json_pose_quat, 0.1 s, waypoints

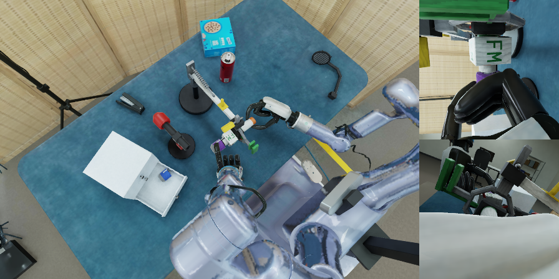R 376 -38 163, 8 100 -5, 93 -6 37, 26, tips -22 95 111, -42 114 138, -31 76 72, -48 78 65, -63 79 55. L 384 104 153, 96 -17 -21, -22 -3 -98, 35, tips 11 92 118, 31 120 140, 29 79 84, 44 75 72, 59 76 62. Camera 242 261 920, 22 -19 -96, -65 -76 0
{"right": {"position": [0.376, -0.038, 0.163], "rotation": [0.364, -0.431, -0.583, -0.585], "gripper": 0.026, "thumb": [-0.022, 0.095, 0.111], "index": [-0.042, 0.114, 0.138], "middle": [-0.031, 0.076, 0.072], "ring": [-0.048, 0.078, 0.065], "little": [-0.063, 0.079, 0.055]}, "left": {"position": [0.384, 0.104, 0.153], "rotation": [0.386, -0.519, 0.579, -0.497], "gripper": 0.035, "thumb": [0.011, 0.092, 0.118], "index": [0.031, 0.120, 0.140], "middle": [0.029, 0.079, 0.084], "ring": [0.044, 0.075, 0.072], "little": [0.059, 0.076, 0.062]}}

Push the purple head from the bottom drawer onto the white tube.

{"right": {"rotation": [0.364, -0.429, -0.588, -0.581], "gripper": 0.000, "thumb": [-0.023, 0.094, 0.112], "index": [-0.042, 0.113, 0.137]}, "left": {"position": [0.384, 0.100, 0.154], "rotation": [0.385, -0.519, 0.579, -0.497], "gripper": 0.000, "middle": [0.028, 0.079, 0.084]}}
